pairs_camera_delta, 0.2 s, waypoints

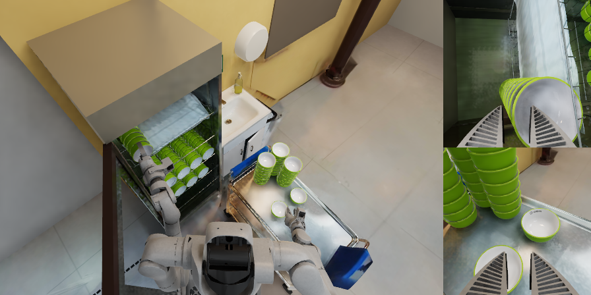R 422 379 1438, 13 -21 97, 96 28 -7, 34. L -387 1 1136, -49 -59 64, 7 70 71, 39. Camera 1568, 0 -54 -84

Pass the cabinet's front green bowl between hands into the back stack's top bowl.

R: position x=+0 y=+0 z=+0 grip=+2 | L: position x=-6 y=-10 z=+6 rotation rx=+0.0 ry=-0.3 rz=+0.2 grip=-39
